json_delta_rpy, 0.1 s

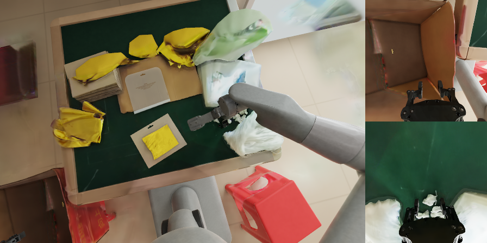R 385 -251 25, 0 -1 -100, 98 18 0, 47. L 144 562 93, 15 -27 -95, 11 -95 28, 35. Camera 284 -70 703, 19 -4 -98, -24 -97 -1

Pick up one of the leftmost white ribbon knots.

{"right": {"position": {"x": -1.0, "y": 0.8, "z": -3.2}, "rotation": {"roll": 0.1, "pitch": 0.1, "yaw": -0.1}}, "left": {"grip": 0.51}}
